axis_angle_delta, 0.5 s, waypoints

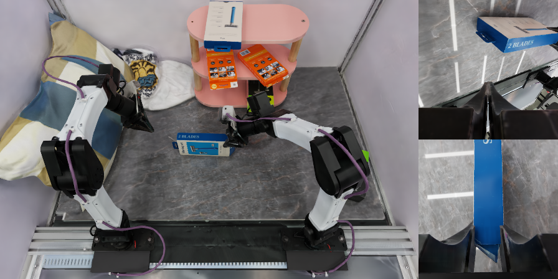R 321 -33 97, 5 83 -55, 100 -6 0, 27. L 326 220 182, 16 -51 -85, 14 -84 53, 0. Camera -175 -3 944, 51 3 -86, 0 -100 -3

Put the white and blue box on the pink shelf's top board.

right position: -2.1 -5.8 12.1; rotation: -0.42 -0.84 -0.33 30.2; gripper: 0.0
left position: 0.0 0.0 0.0
